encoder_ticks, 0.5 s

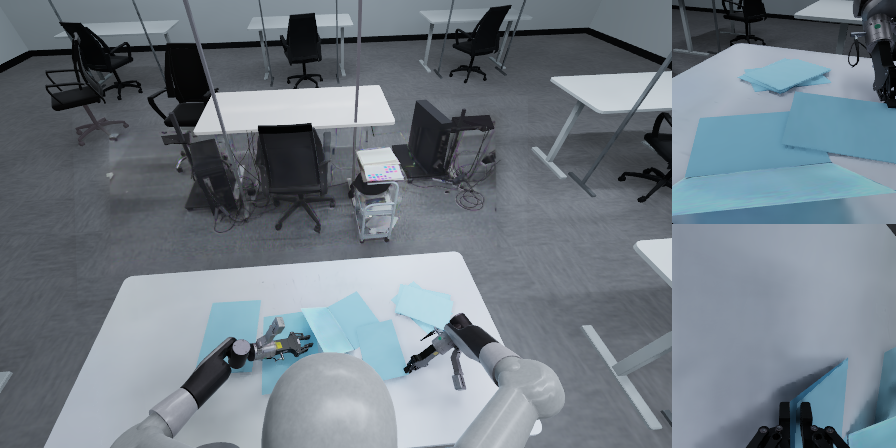R joints 85 48 -130 -58 -95 -53 -72, 358 -256 28, -33 69 -64, -16 63 76, 8. L joints -31 55 57 -87 -46 2 -35, 446 111 59, 36 -83 -42, -91 -42 5, 25. Camera -45 -22 1183, 70 2 -71, 1 -100 -2
3016,2597,571,1384,968,1446,1233,8,1691,2669,2700,1056,1521,2072,1645,25

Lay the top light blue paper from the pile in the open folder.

2998,2585,571,1404,969,1458,1228,4,1691,2669,2700,1056,1521,2072,1645,24
